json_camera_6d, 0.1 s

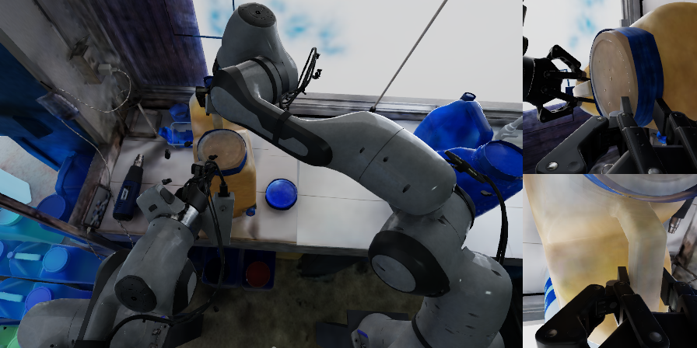R -131 -177 796, -36 31 88, -93 -5 -36, 35. L -127 -11 696, 19 -57 80, -14 79 60, 29. Camera 1034, 1 -44 -90
{"right": {"position": [-0.131, -0.177, 0.796], "rotation": [0.064, 0.950, -0.305, -0.930, -0.054, -0.364], "gripper": 0.035}, "left": {"position": [-0.127, -0.011, 0.696], "rotation": [0.973, 0.222, -0.067, -0.139, 0.790, 0.597], "gripper": 0.029}}

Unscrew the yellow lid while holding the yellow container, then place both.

{"right": {"position": [-0.131, -0.170, 0.803], "rotation": [0.061, 0.947, -0.315, -0.932, -0.059, -0.357], "gripper": 0.000}, "left": {"position": [-0.111, -0.006, 0.690], "rotation": [1.000, 0.025, 0.001, -0.020, 0.763, 0.646], "gripper": 0.000}}
